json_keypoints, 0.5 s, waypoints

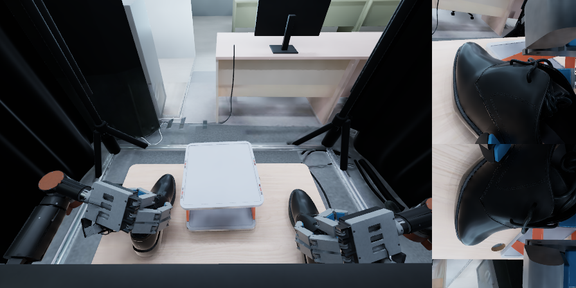R 318 -310 84, 61 21 -77, -14 -92 -37, 30, tips -99 -52 144, -124 -148 145, -92 -156 141, -23 -93 54. L 389 231 83, 58 -29 -76, 2 -93 37, 30, tips -101 54 142, -120 149 144, -89 159 142, -22 96 46. Base. Head 0 46. Camera 127 -2 675, 70 1 -72, 0 -100 -1
{"right": {"points": [244.9, -335.2, 176.3, 321.3, -286.6, 93.7, 314.1, -332.4, 75.2], "thumb": [-99.0, -51.8, 143.7], "index": [-124.4, -147.6, 144.9], "middle": [-91.7, -156.4, 141.4], "ring": [-22.5, -92.5, 54.5]}, "left": {"points": [319.7, 265.3, 174.7, 389.5, 207.6, 92.1, 388.4, 253.8, 73.9], "thumb": [-100.5, 53.6, 141.7], "index": [-120.4, 148.9, 143.9], "middle": [-89.1, 159.3, 142.0], "ring": [-22.2, 96.3, 45.6]}, "base": [0.0, 0.0, 0.000], "head": [0.000, 0.802]}

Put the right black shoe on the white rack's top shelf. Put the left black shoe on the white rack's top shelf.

{"right": {"points": [244.7, -335.0, 202.9, 319.2, -300.1, 115.0, 316.4, -318.5, 107.6], "index": [-124.7, -148.1, 144.9], "middle": [-92.0, -156.9, 141.5], "ring": [-22.5, -92.5, 54.4]}, "left": {"points": [319.8, 265.1, 208.4, 389.3, 221.2, 120.4, 388.9, 239.8, 113.1], "thumb": [-100.3, 52.9, 142.1], "index": [-120.5, 148.9, 143.9], "middle": [-89.4, 159.8, 142.0], "ring": [-22.1, 96.2, 45.9]}, "base": [-0.1, -0.1, 0.000], "head": [0.000, 0.800]}
